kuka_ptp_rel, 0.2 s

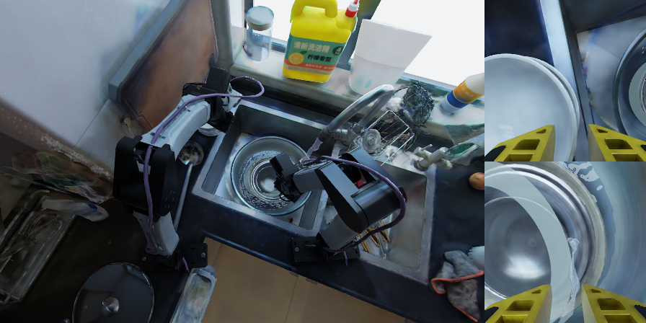R joints 25 101 26 -6 8 70, 219 -151 114, 20 -5 -98, -70 -71 -11, 21. L joints -22 112 87 -45 -2 15, 418 69 282, 33 -10 -94, -57 -81 -11, 23. Camera -6 16 969, 37 -1 -93, -6 -100 -1

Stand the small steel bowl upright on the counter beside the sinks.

R: PTP_REL {A1 -1.40, A2 6.22, A3 0.23, A4 5.89, A5 -0.67, A6 -3.83}
R: GRIP(20.1)
L: PTP_REL {A1 0.39, A2 -2.72, A3 1.73, A4 -4.08, A5 1.24, A6 1.05}
L: GRIP(24.0)
